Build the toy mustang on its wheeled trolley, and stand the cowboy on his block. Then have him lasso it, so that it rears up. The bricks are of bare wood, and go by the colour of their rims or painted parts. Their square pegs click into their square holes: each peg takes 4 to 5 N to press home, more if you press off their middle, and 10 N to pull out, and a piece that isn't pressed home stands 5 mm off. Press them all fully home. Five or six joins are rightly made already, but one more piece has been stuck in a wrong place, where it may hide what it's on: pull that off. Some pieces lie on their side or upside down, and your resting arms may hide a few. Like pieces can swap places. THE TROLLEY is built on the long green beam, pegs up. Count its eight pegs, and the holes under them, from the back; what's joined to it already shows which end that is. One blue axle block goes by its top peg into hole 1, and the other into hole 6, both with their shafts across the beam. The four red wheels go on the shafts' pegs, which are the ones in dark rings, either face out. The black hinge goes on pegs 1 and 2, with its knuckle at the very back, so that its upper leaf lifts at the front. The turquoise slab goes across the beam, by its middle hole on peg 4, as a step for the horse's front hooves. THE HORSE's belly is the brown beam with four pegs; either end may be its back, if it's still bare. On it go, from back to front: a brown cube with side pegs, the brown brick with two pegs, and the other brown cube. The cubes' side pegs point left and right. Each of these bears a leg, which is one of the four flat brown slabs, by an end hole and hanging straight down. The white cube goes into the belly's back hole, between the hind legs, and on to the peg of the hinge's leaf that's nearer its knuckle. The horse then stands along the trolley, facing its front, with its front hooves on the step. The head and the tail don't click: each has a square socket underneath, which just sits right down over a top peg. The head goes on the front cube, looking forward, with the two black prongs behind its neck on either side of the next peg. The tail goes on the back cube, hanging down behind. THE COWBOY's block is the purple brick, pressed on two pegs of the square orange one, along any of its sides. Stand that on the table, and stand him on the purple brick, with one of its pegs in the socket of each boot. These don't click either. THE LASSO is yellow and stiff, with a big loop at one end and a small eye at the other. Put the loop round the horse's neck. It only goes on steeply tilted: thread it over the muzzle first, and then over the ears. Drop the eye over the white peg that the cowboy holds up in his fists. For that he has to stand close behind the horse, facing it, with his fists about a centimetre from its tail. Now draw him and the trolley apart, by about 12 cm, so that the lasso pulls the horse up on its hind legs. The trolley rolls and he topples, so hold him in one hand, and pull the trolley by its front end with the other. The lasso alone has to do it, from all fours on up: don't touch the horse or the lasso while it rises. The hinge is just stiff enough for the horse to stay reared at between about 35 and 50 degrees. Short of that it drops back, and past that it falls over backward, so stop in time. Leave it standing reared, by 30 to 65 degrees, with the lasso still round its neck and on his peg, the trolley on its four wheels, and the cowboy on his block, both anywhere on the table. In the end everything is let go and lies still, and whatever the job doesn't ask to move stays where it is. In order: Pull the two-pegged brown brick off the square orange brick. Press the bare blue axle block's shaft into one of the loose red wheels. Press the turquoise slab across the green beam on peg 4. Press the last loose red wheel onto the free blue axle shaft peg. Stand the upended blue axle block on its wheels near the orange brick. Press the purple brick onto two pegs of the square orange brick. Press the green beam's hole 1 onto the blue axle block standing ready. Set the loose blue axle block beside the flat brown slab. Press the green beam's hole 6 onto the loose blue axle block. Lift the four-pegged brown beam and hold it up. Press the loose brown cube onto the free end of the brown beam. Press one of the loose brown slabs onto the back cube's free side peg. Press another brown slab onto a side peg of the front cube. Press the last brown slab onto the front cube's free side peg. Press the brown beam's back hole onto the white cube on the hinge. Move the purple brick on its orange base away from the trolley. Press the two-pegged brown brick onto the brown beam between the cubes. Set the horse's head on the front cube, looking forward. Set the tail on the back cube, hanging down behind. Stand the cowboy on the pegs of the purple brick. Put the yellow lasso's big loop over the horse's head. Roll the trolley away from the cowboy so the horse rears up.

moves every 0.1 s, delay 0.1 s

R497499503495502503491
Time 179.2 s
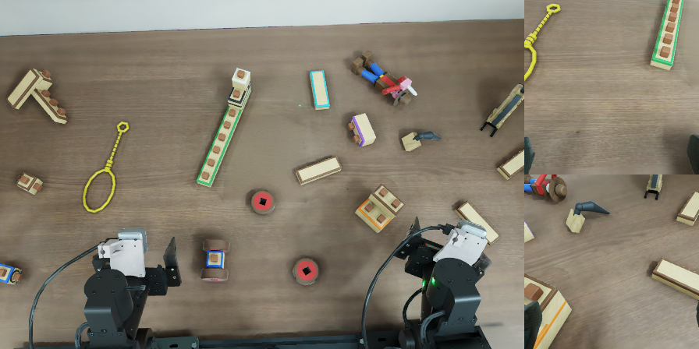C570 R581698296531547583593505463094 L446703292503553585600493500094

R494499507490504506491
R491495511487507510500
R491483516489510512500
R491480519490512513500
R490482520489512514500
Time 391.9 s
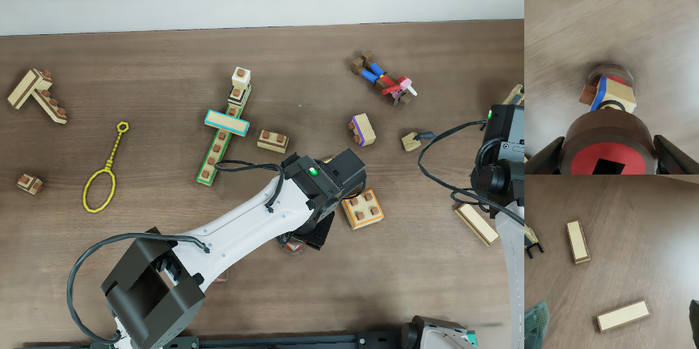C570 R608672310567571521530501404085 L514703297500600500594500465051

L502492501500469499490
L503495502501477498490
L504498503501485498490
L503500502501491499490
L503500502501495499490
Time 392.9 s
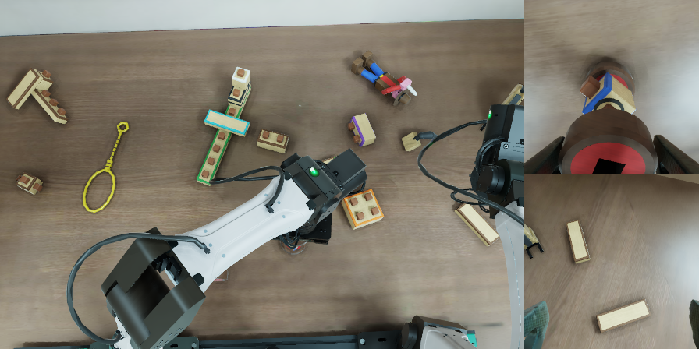C570 R608672310567571521530501404085 L515703297500600500600500492051

L500498501501506500490
L500497500500514500490
L500496500500521500490
L500494500501526500490
L501493501501528500490
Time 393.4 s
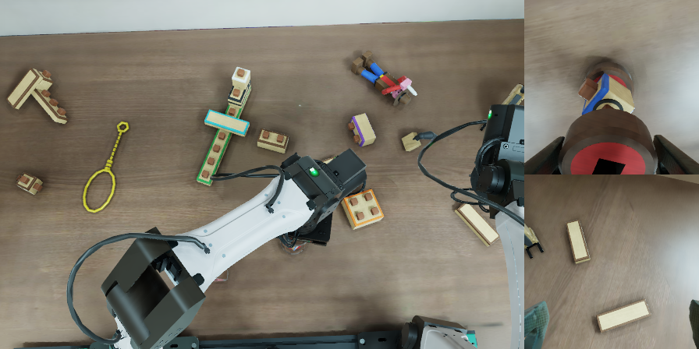C570 R608672310567571521530501404085 L515703297500600500598500482051

L502492502501529500490
L502495503501522499490
L504498505502514498490
L503501504502508499490
L502501504501505499490
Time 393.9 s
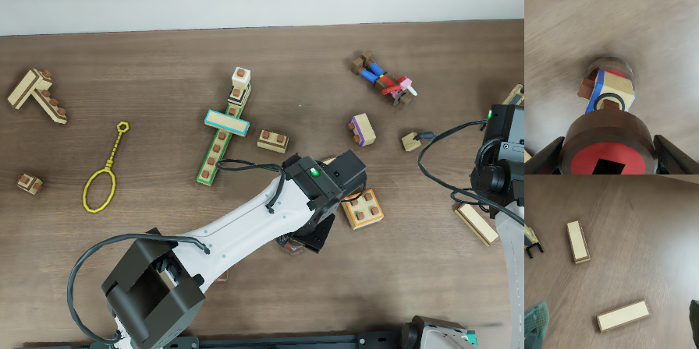C570 R608672310567571521530501404085 L514703296500600499591500458051

L501500502501503500490
hold
hold
hold
L500500502
L500501502
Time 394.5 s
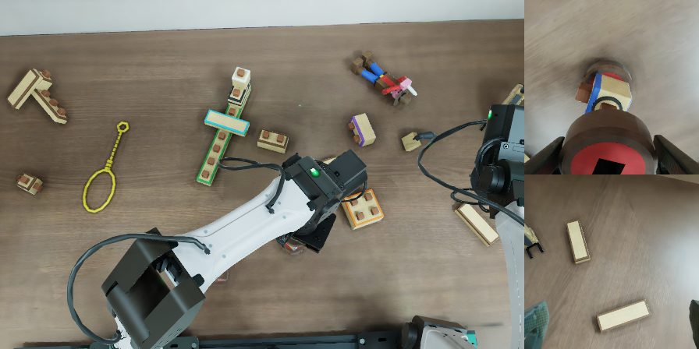C570 R608672310567571521530501404085 L515703297500600499590499456051

hold
hold
L500503502
L500506502
L499508501
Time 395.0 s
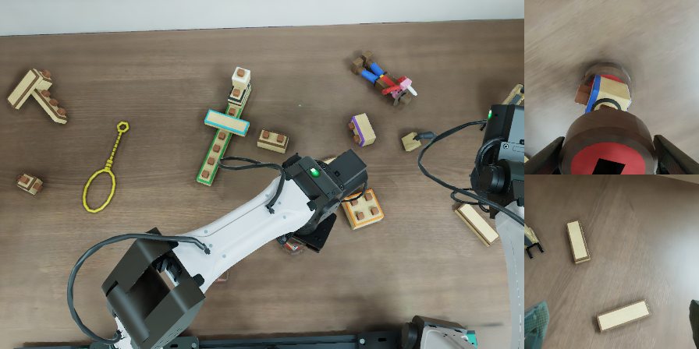C570 R608672310567571521530501404085 L515703297501600500589499455051

L498510500
L497511499
L497508499
L497505499
L497503499
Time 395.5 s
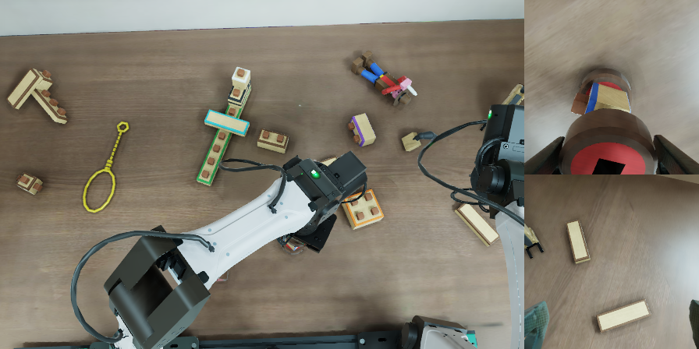C570 R608672310567571521530501404085 L516706297501600500589499455051

L497503499
L497503499
L498503499
L498502500
L498502500
L498503500
L498502500
L498502499
L498502500
L498502500
L498502500
L498502500
L498502500
L498502500
L498502499
L498501499
L498501500
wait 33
L500500501
L499500501500499501490
hold
hold
hold
hold
hold
hold
hold
hold
L502499501
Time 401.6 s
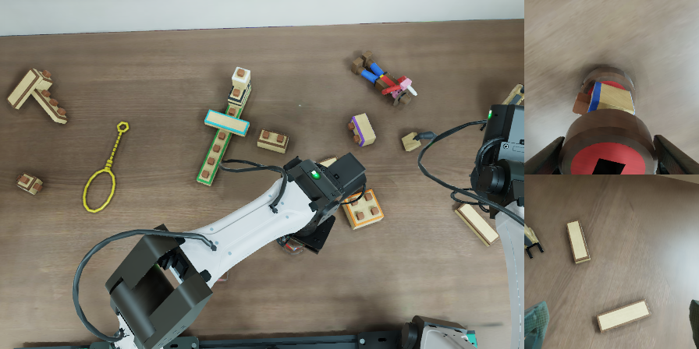C570 R608672310567571521530501404085 L515707297500600500589500455051

L502498501
L502498501
L502498502
L502498502
L502498501
L502497501
L502498502
L502497502
L502497502
L502497501
L502497501
L502497501
L502497502
L502497502
L502497502
L502497501
L502497501
L502497502
L502497502
L502500501500500500490
L502503501
L501506501499500501490
L500507500498500502490
L500505500
L502502501
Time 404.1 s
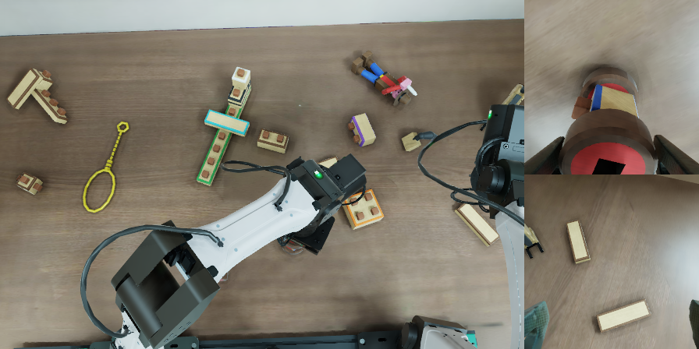C570 R608672310567571521530501404085 L515709297497600498589502455051

hold
hold
hold
hold
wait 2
L498506498499500500490
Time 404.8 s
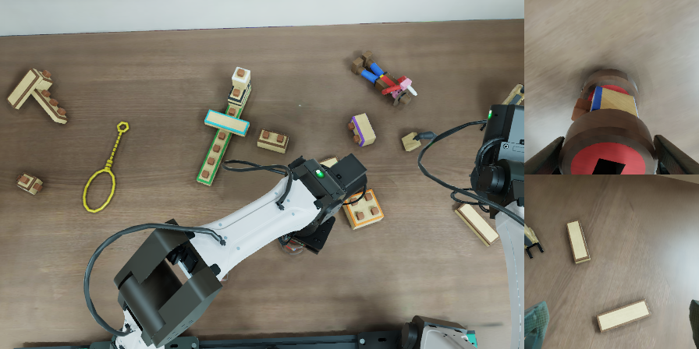C570 R608672310567571521530501404085 L515709297497600498589502455051

L495512496498500502490
L493516494497500503490
L491518493497500504490
L490519493497500504490
L489520492496500504490
L488522491495500505490
L487523490495500506490
